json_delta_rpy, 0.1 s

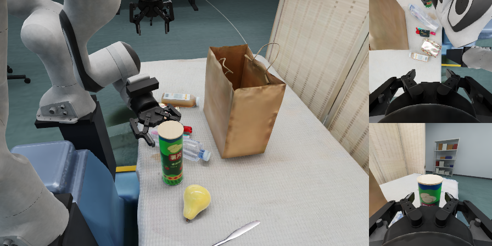R 347 -112 160, 45 -86 -23, -89 -46 1, 85. L 332 255 315, 0 -1 -100, -100 -3 0, 85. Camera 330 -603 636, 10 75 -65, 99 -13 0

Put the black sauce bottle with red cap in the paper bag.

{"right": {"position": {"x": -4.3, "y": 6.4, "z": 5.9}, "rotation": {"roll": 1.6, "pitch": 0.6, "yaw": -0.1}}}
